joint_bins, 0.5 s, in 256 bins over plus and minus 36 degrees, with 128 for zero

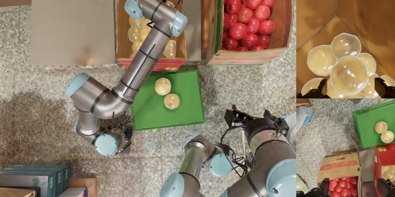R joints 59 -114 48 -49 -77 -28, 261 -226 514, 46 -1 -89, 0 100 -1, 88. L joints 65 -61 47 -76 -90 -174, 680 123 162, -1 0 -100, -51 -86 0, 87. Camera 212 4 1205, 5 10 -99, 16 -98 -9

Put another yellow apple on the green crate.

128 128 128 128 128 128 255 128 124 149 110 128 128 254
